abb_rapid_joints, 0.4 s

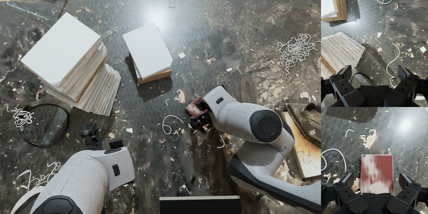R joints -26 41 36 -121 -56 168 -31, 599 -110 44, 29 23 -93, 63 -78 0, 85. L joints -141 26 119 -153 -24 154 28, 461 189 220, 34 9 -94, -90 -25 -35, 85. Camera 433 36 831, 22 0 -97, 1 -100 0
T_ROB_R: MoveAbsJ [-25.6,41.2,36.4,-120.8,-55.6,168.4,-30.6], vmax, fine, tool0;
T_ROB_R: g_MoveTo 84.7;
T_ROB_L: MoveAbsJ [-140.7,25.9,119.4,-152.5,-23.9,154.1,28.2], vmax, fine, tool0;
T_ROB_L: g_MoveTo 85.0;

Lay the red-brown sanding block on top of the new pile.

T_ROB_R: MoveAbsJ [-22.1,43.8,31.9,-119.0,-58.6,171.6,-28.1], vmax, fine, tool0;
T_ROB_R: g_MoveTo 44.6;
